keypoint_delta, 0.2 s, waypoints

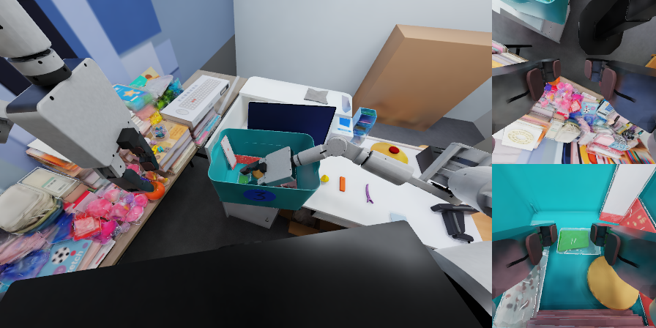R -20 712 408, -75 65 8, 13 3 99, 80. L -278 396 233, 0 100 0, 10 0 -100, 60. Base. Head -9 54. Camera 741, 0 81 58, 100 0 0

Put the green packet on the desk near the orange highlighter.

R501501502499500501500500501 L500500500500500505500500496 B500500500 E500500
